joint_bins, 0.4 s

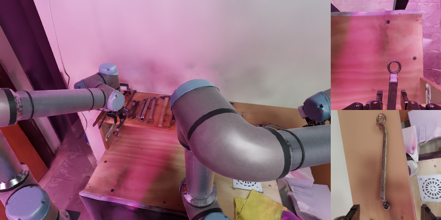R joints 24 -96 104 -113 -62 -139, 442 -662 494, 53 0 -85, -83 21 -52, 88. L joints 59 -85 110 -114 -90 -26, 489 172 319, 0 0 -100, 8 100 0, 29. Camera -237 -186 1029, 76 12 -63, 15 -99 0

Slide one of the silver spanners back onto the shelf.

128 128 128 128 128 128 255 128 130 135 118 128 133 83
